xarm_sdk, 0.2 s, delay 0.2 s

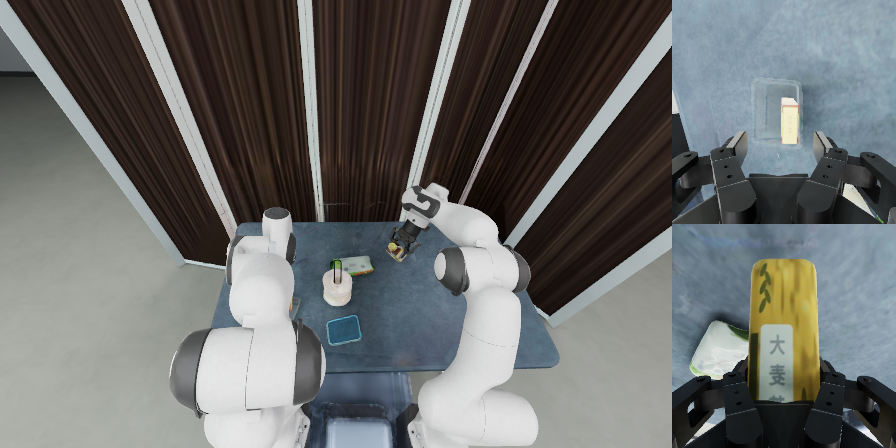R 617 -165 119, -37 43 -83, -70 -71 -6, 49. L 397 294 213, -9 10 -99, 98 -14 -10, 60. Camera -128 72 1120, 67 2 -75, 4 -100 0
right.set_servo_cartesian([616.6, -164.9, 119.3, -176.1, 34.1, -42.6])
right.set_gripper_position(495)
left.set_servo_cartesian([397.5, 294.1, 213.3, -174.1, -5.0, 81.3])
left.set_gripper_position(597)

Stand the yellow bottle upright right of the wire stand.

right.set_servo_cartesian([597.9, -179.9, 139.4, -174.4, 54.8, -50.1])
right.set_gripper_position(98)
left.set_servo_cartesian([396.8, 289.9, 218.8, -173.8, -3.4, 80.8])
left.set_gripper_position(598)
